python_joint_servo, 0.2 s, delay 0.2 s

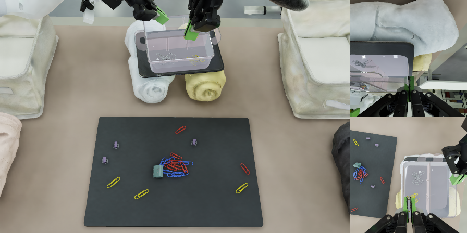R joints 14 16 16 -94 14 115 -73, 553 -37 199, -6 34 -94, 99 16 0, 7. L joints -14 30 -8 -87 -43 129 -94, 670 28 136, 5 -63 -77, 99 12 -4, 3. Camera 1 0 701, 57 -1 -82, 0 -100 1
right.servo_j([0.241, 0.275, 0.279, -1.646, 0.242, 2.009, -1.281])
right.gripper.move(0.007)
left.servo_j([-0.250, 0.526, -0.142, -1.527, -0.757, 2.243, -1.635])
left.gripper.move(0.003)

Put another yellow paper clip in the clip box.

right.servo_j([0.218, 0.353, 0.275, -1.659, 0.246, 2.070, -1.387])
right.gripper.move(0.000)
left.gripper.move(0.000)
